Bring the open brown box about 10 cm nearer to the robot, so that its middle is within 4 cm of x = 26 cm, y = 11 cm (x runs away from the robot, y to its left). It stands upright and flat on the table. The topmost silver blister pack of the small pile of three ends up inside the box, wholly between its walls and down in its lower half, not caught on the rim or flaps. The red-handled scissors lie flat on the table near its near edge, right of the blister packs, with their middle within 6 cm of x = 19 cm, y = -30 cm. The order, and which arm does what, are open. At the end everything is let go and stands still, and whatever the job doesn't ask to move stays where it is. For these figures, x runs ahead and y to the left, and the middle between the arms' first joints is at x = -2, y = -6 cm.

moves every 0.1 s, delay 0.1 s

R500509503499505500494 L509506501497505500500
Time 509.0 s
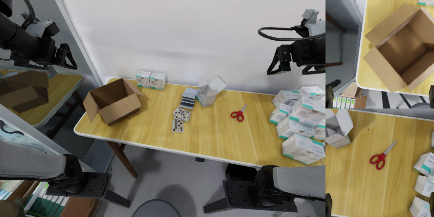C550 R592559339501589546600501496098 L415561351501588547600501495098

R500518507498509500494 L517513502495509501500
R500532512497517500485 L534525503490518502500
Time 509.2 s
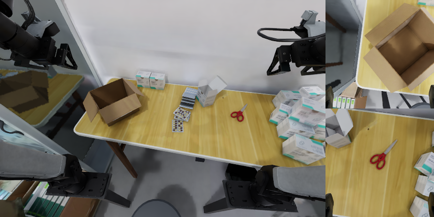C550 R592561339501590544600502495094 L416561351502589546600501494098

R502537517498523500488 L545536504485524503500
R504543521499529500481 L553542505483529505500
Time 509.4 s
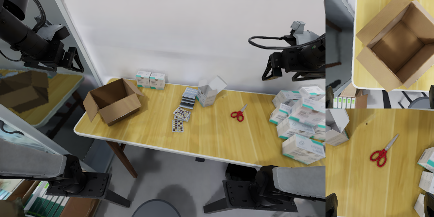C550 R590568340503592540599502489084 L422565352505591541599501484098

R506545525500533500487 L555546504482531507500
R507549528500536500481 L555546503482532509500
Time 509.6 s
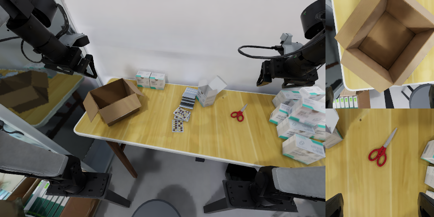C550 R590576342507593536597501477072 L431571353509595531595501468098

R508552530500537500488 L555545503483533511500
R509552529501535500484 L552543503485532512500
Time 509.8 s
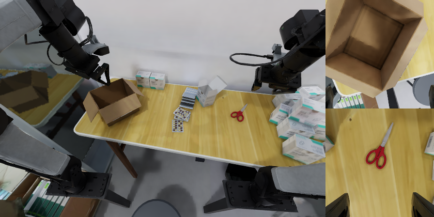C550 R590585345512594531593500463060 L441579354510598520587501451098

R510551528502533500490 L551539504487532513500
R510549525503527500490 L540528504491526511500
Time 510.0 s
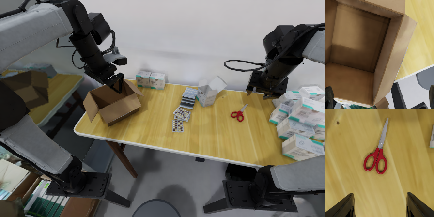C550 R590595349516595526586499449050 L451588355506599508577501436098

R510547523504522500495 L531520504494521509500
R510538519504515499500 L516511501496514507500
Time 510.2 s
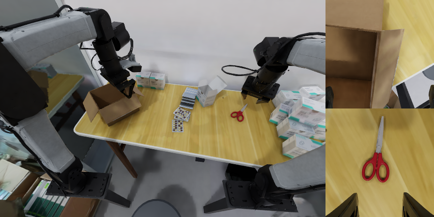C550 R591604352518596522579499439044 L459593357502600503567501425098

R509529516504510499500 L507504500498509505500
R508514512504507498500 L501500498499505503500
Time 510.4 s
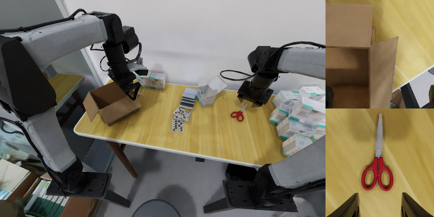C550 R592611354519596521575500434043 L462595357499600502561502421098

R506505508504505498500 L499499497498503502500
R506501504502504498500 L500499497
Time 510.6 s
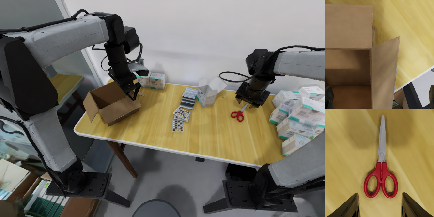C550 R592613355519596523574501432043 L462595358498600502560503420098

R506501501501503498500 L500499497
R506502499500503498500 L500499497
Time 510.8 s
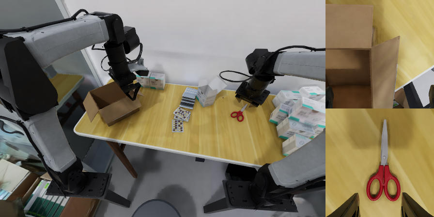C550 R592613356519595524573502432043 L462595358498600502560503420098

R505502498499503498500 L500499497
R505502498499503498500 L500499497
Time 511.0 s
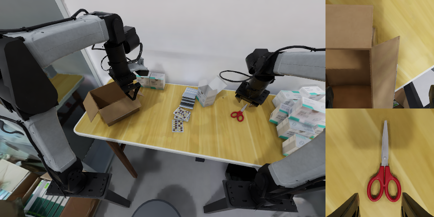C550 R592613357519595525573503432043 L462595358498600502559503420098

R505501498499502498500 L500500497
R505501498499502498500 L500500497
R505501498499502498500 L500500497
R505501498499502498500 L500500497
R505501498499502498500 L500500497
R505501498499502498500 L500500497
R505501498499502498500 L500500497
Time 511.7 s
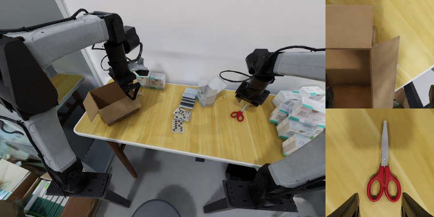C550 R593613357520595524573502432043 L462595358498600502559503420098

R504502498 L500500497
R502502498 L500500498
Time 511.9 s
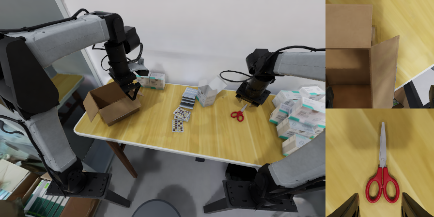C550 R593613357521595524572502431043 L462595358498600501559502419098

R501502499
R501502499
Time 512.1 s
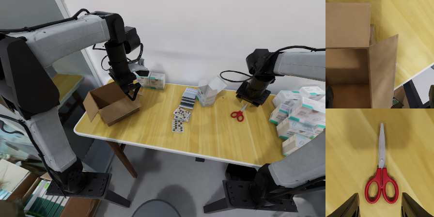C550 R593613357521595524572501431043 L462595357497600500559502419098

R501502499
R503513500 L502514497
R505523502499502500500 L504527496
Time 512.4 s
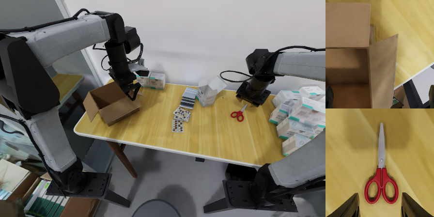C550 R594613357521595524572501431043 L462595357497600500559502419098

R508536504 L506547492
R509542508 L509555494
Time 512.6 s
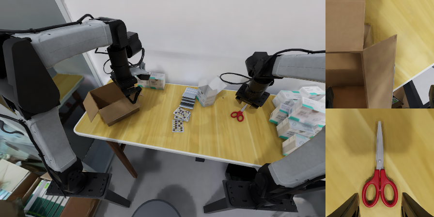C550 R594617356522595522571500430043 L462601355495600497558500418098

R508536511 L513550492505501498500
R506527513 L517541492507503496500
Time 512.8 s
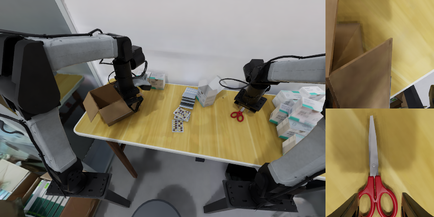C550 R596624356522596520570499429043 L462611352493600494556499417098

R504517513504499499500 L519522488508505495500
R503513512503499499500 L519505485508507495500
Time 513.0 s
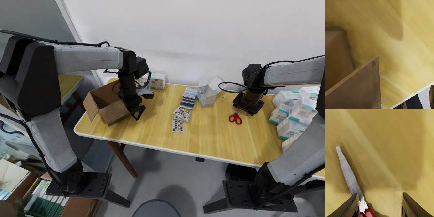C550 R597629357522595520570499428043 L464619349493600494554499416098

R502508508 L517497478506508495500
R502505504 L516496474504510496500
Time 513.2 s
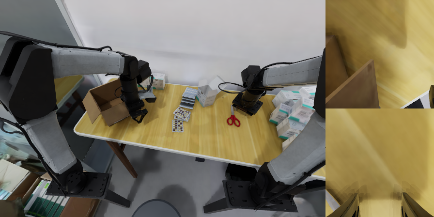C550 R597631359522595521570500428043 L467620347494600498550501413098

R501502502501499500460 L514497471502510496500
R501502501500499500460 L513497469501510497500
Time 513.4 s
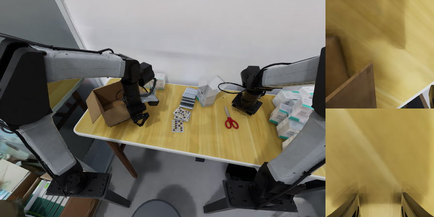C550 R597631359522595522570501428032 L470620343494600500545503411098

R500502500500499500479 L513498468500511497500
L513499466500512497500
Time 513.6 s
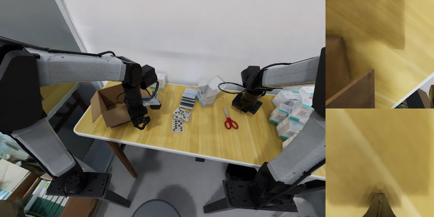C550 R597631359522595523569501428000 L472619339495600501540503408098

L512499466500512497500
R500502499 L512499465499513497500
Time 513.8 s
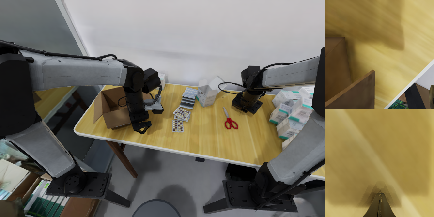C550 R598631360522595523569501428000 L474619334495600502533504406098

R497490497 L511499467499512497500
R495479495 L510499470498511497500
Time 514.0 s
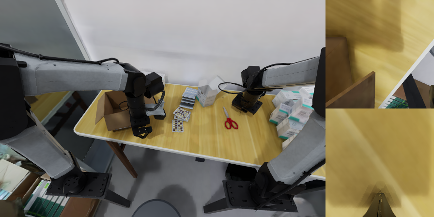C550 R598631360522595523570501428000 L476619329495600503526504404098

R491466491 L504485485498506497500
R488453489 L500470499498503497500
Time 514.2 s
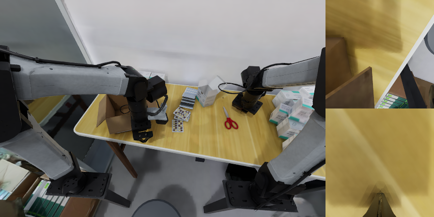C550 R597631358522595521570500428000 L478619326495600503520504402098

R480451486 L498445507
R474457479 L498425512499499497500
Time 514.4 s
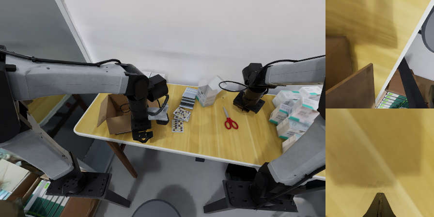C550 R596625356522595521570500429000 L479615326496600503518503402098

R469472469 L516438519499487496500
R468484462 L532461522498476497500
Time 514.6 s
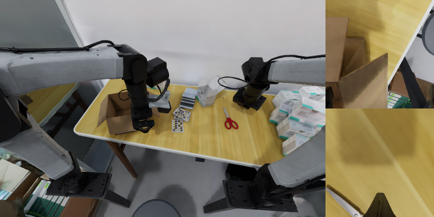C550 R591618355522594524571502430000 L482602330501600506519506402098

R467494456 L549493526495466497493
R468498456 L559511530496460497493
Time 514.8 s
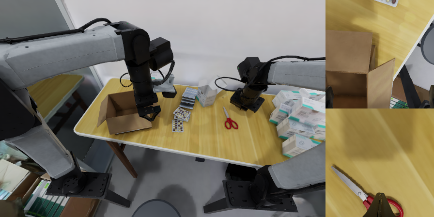C550 R586617349521595524572501431000 L488594336503600508529506405097

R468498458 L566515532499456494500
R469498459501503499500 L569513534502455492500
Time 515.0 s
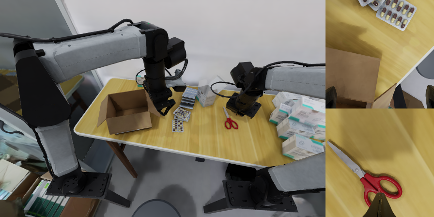C550 R580617343521595523573500431000 L498597341502600506546505411092

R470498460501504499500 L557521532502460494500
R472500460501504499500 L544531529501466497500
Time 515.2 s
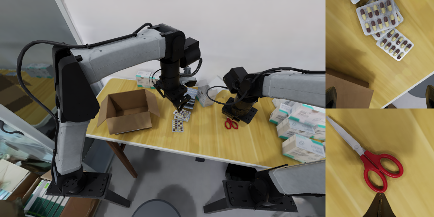C550 R574618337521595523574500432000 L511600347506599509562503422092

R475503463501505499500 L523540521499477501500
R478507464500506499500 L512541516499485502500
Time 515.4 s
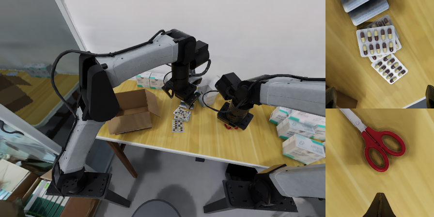C550 R568618331521595524574501433000 L518606351505599510573503432092

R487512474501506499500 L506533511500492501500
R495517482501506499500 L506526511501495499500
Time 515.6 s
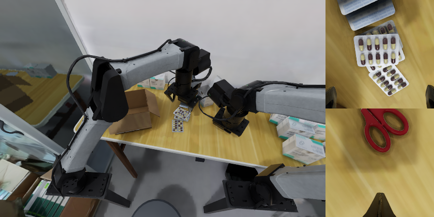C550 R563620326521595524574501433000 L519612352503600508577503436092

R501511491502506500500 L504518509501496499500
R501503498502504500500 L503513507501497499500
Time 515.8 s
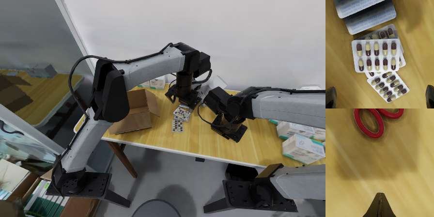C550 R563623322522595522573499431000 L520615353503600509578503437092

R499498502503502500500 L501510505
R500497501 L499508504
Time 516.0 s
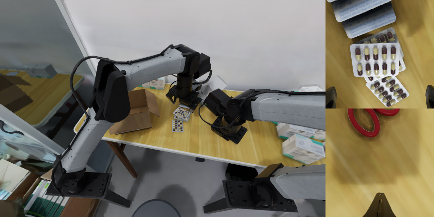C550 R563624323522595522571500430000 L521616353503600509578503437092

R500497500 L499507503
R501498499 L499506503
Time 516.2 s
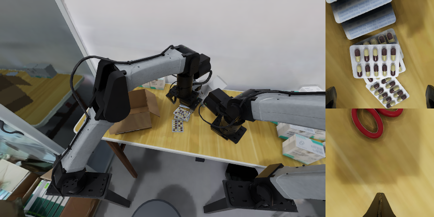C550 R563624323521595523571501429000 L521616353504600509578503437092

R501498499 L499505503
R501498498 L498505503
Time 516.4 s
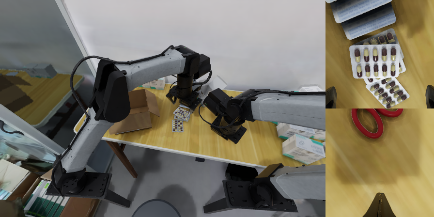C550 R563624323522595523571501429000 L521616353504600509578503437092

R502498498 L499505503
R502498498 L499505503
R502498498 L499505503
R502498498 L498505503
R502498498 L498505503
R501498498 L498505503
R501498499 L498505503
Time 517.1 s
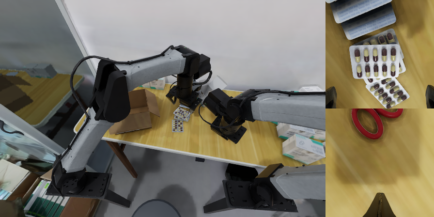C550 R563624323522595524571501429000 L521616353504600509578503437092

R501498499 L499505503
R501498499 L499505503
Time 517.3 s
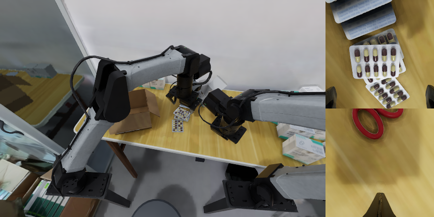C550 R563624323522594524571501429000 L521616353504600509578503437092

R501499498 L499505503
R504495503499495500514 L499511505
R507492508498490501507 L500517508
R512485517497481502510 L500522510
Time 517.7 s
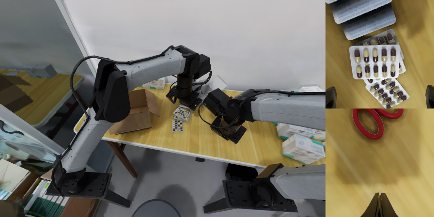C550 R563624323522594524572501430006 L521617353504600509578503437092

R514479525496473504500 L500525511
R513474532495465506515 L499527512
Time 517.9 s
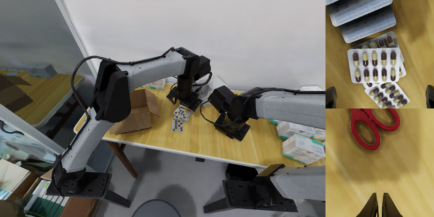C550 R567623326522595523575499434010 L522619354504599509578503437092

R511472535495459506511 L498526513
R510473535494455506516 L498522512
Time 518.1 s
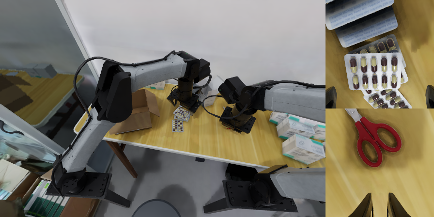C550 R571619330518596524583499444020 L522622354503600509578503437092

R509476534493453505510 L498519511
R508488532492454504513 L498516509
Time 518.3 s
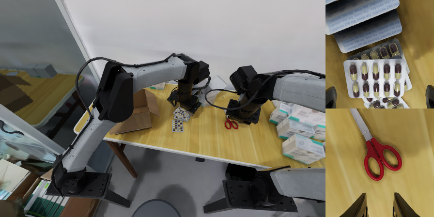C550 R575614336512596524591499459030 L522624355503600509578503438092

R507497529492457504508 L498516508
R501510521494466504506 L497516508
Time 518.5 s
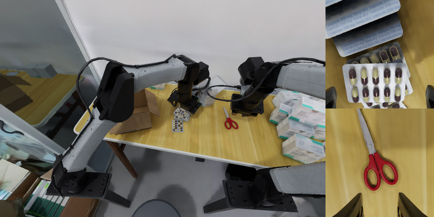C550 R578612341508597522597498476038 L523625356504599509578503438092

R496517516497476505500 L497517508
R492513511500484505500 L496515507
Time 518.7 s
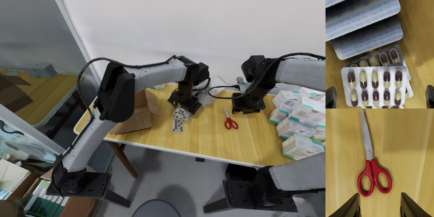C550 R580614344505598517600496491041 L523626356504599510578503438092

R492506510502490505500 L495513506
R493503507502494505500 L495510506
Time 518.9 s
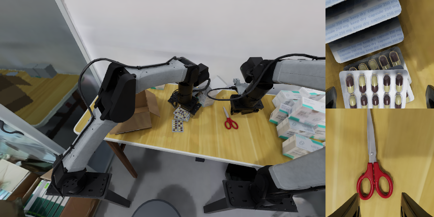C550 R580616345504598517600497498042 L523628356504599510578503438092

R494503505501496505500 L495509506
R494503504501497505500 L495508506
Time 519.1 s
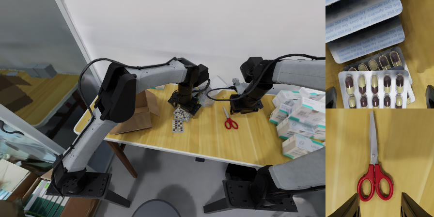C550 R579616345503598518600497500042 L523628356504599509578503438092

R495503504501498505500 L495508506
R495503504501498505500 L495508506
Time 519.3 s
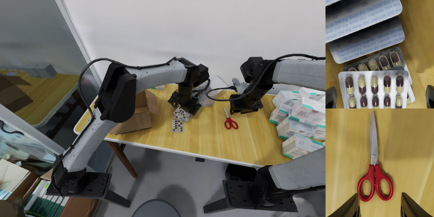C550 R579616345503598518600497501042 L523628356504599509578503438092

R495503504501498505500 L495508506
R494503503501498504500 L495508506
R494503503500498504500 L495508506
R494503503500498504500 L495508506
R494503503500499504500 L495508506
R494503503500499504500 L495508506
R495503503500499504500 L495508505
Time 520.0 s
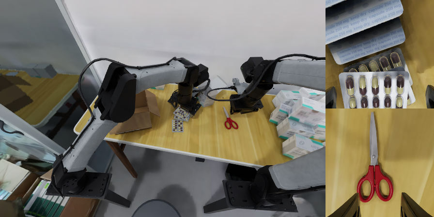C550 R580616345503598518600497501042 L523628357504599510579503438092

R495503503500499505500 L496507504
R495503503500498505500 L496507503
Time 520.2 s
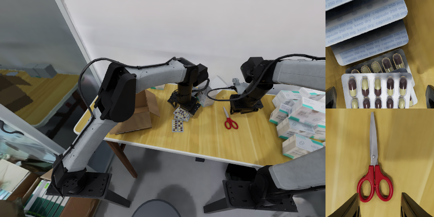C550 R580616345503598518600497501042 L523628357504599510579503438092

R494503503500498504500 L497506503
R494503503500498504500 L497506503
R494502503501498504500 L497506503
R494503503500498504500 L497506503
R494503503500499504500 L497506503
R494503503500499504500 L497506503
